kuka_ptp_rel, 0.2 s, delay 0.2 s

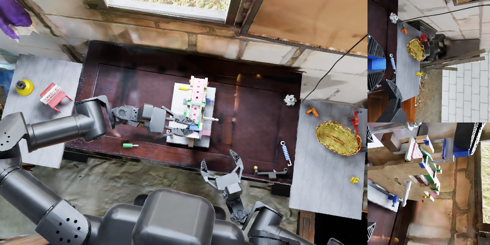R joints 9 -65 61 -130 -24 -14 -39, 294 -98 163, 86 45 -23, 47 -89 -1, 94. L joints -81 64 -110 -119 60 -11 -25, 348 -1 275, 3 -97 -25, -100 -3 0, 14. Camera 148 -8 1376, 19 3 -98, 16 -99 0

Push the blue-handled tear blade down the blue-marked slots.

R: GRIP(93.9)
L: PTP_REL {A1 0.14, A2 -0.06, A3 -0.02, A4 0.15, A5 -0.08, A6 -0.15, A7 -0.02}
L: GRIP(0.0)
